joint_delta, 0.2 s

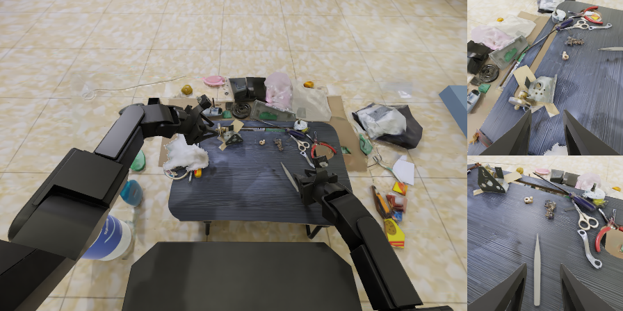R joints 12 12 5 -94 -8 15 24, 482 -182 63, 78 28 -56, 35 -94 1, 37. L joints 30 -17 -24 59 13 -56 -25, 617 90 109, 31 -71 -63, -92 -38 -3, 35. Torso joints 263. Base. Camera 217 24 633, 50 0 -86, 0 -100 0

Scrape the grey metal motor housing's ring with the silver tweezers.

R504500503504500506493499 L526511474460478478533499 B500500500
